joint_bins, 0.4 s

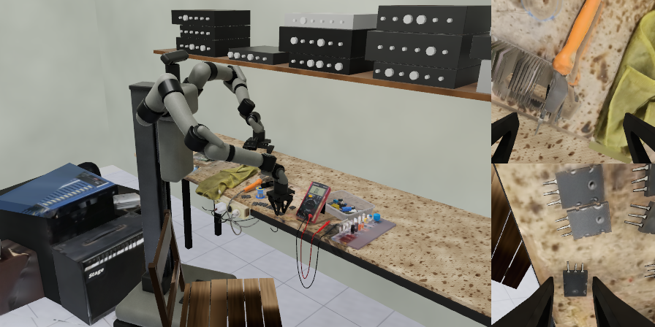R joints -47 22 -61 -70 -41 -16 -69, 490 -61 12, 0 0 -100, 56 83 0, 33. L joints -54 74 -73 -140 -6 57 -58, 303 194 136, -2 0 -100, -100 -3 2, 89. Camera 943 -1639 819, -34 88 -34, 93 36 0

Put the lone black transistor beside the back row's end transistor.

127 129 128 127 129 127 127 69 128 128 128 128 128 128 128 253
